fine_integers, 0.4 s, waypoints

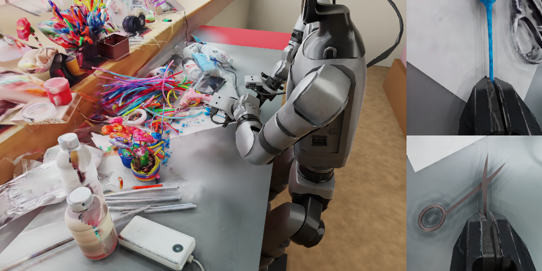R 152 -251 17, 47 13 -87, 27 -96 0, 3. L 223 -164 18, 43 -56 -71, -20 -82 53, 2. Camera 74 593 557, 23 -74 -63, -95 -30 0
15162,-25141,1685,-29488,-3970,-7620,271,22292,-16438,1792,24599,-905,6415,164

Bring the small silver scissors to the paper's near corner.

15151,-25172,1083,-29525,-3984,-7610,0,22336,-16443,1702,24594,-865,6426,0
